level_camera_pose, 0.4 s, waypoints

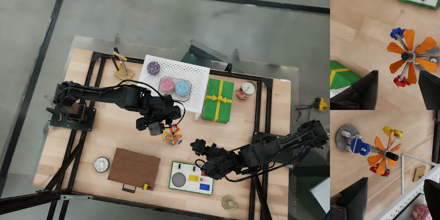R 124 895 100, -61 71 36, -66 -70 26, 43. L 7 898 184, 47 84 -26, -88 42 -20, 31. Camera 1147, 0 96 27, 100 0 0
R531724275439571536434430526043 L502725296547584474412542480031

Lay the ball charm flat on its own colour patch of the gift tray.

R528734275452568556416445494042 L507737293526596491405527516030
